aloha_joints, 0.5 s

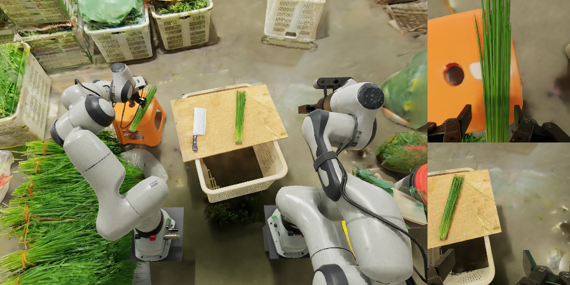R joints -6 -64 -5 -162 -2 126 -9, 350 -360 407, 48 -2 -88, 0 -100 3, 88. L joints 41 52 -31 -95 37 142 10, 684 468 6, 11 0 -99, -30 -95 -3, 59. Camera -197 45 1205, 46 -1 -89, -2 -100 0
[0.723, 0.910, -0.535, -1.655, 0.653, 2.485, 0.170, 0.67, -0.105, -1.118, -0.093, -2.824, -0.028, 2.195, -0.164, 1.00]

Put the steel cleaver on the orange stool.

[0.769, 0.635, -0.637, -1.911, 0.527, 2.436, 0.070, 0.67, -0.105, -1.118, -0.093, -2.824, -0.028, 2.195, -0.164, 1.00]
